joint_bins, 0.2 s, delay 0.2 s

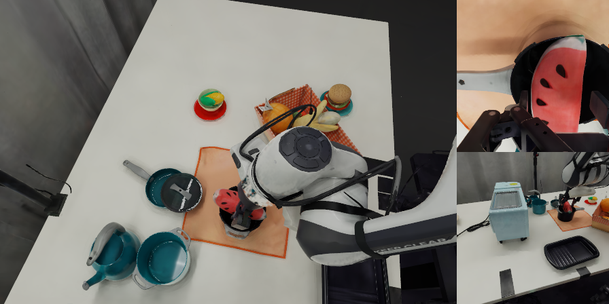R joints 1 37 -7 -108 5 159 5, 688 -76 94, 23 -6 -97, 23 97 -1, 70. Camera 703 135 775, 3 -46 -89, -100 -6 0

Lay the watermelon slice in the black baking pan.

128 128 128 128 127 128 129 203
